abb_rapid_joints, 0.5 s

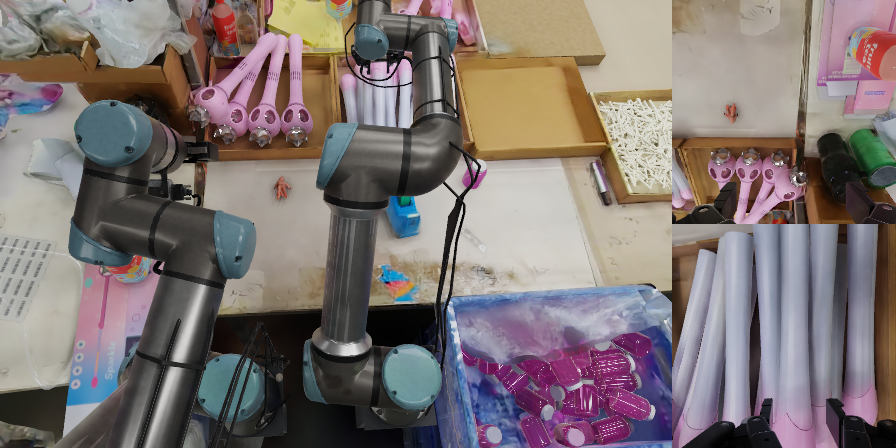R joints 81 -43 54 -108 -97 -5, 835 -197 151, 11 -15 -98, 8 99 -14, 48. L joints 73 -127 113 -103 -81 -15, 371 238 429, 48 2 -88, -1 100 2, 88. Camera -120 12 1146, 43 -5 -90, -6 -100 3
T_ROB_R: MoveAbsJ [81.1,-43.4,53.8,-108.2,-97.5,-4.9], vmax, fine, tool0;
T_ROB_R: g_MoveTo 48.4;
T_ROB_L: MoveAbsJ [72.8,-127.1,112.6,-103.1,-81.0,-15.2], vmax, fine, tool0;
T_ROB_L: g_MoveTo 87.6;

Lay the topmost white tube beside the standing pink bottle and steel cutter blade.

T_ROB_R: MoveAbsJ [80.7,-41.0,55.5,-112.2,-97.4,-5.2], vmax, fine, tool0;
T_ROB_R: g_MoveTo 48.2;
